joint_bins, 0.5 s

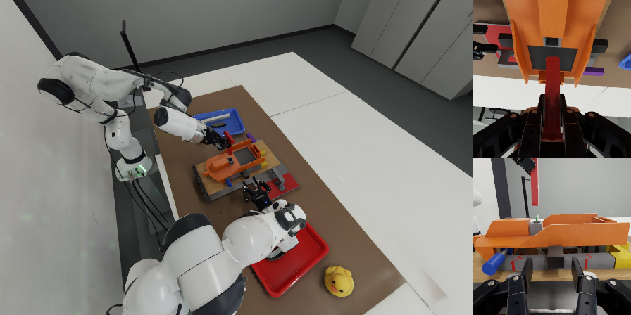R joints -14 25 18 -124 88 97 -148, 511 -110 124, -3 100 1, 100 3 -2, 51. L joints -10 -18 -38 -131 35 146 105, 464 36 271, 69 -1 -72, -5 100 -6, 20. Camera 245 -528 951, 26 55 -79, 90 -43 0

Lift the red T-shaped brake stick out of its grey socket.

127 128 130 127 129 131 124 145 85 104 196 92 51 141 168 0
